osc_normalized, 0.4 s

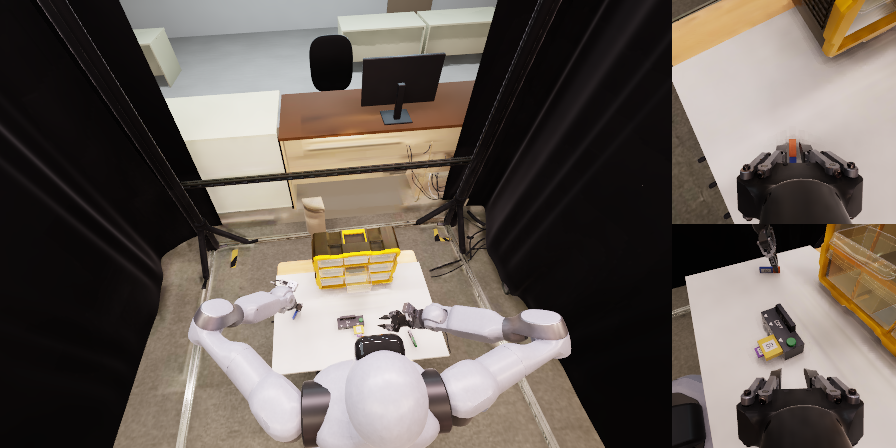R 365 -131 95, 28 61 -74, 91 -42 0, 33. L 504 254 16, 23 -12 -97, -45 -89 0, 19. Camera -80 74 1383, 63 -3 -78, -9 -100 -3

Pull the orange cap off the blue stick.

[0.000, 0.000, 0.000, 0.000, 0.000, 0.000, 0.28, 0.002, 0.004, -0.010, 0.006, -0.002, -0.008, 1.00]
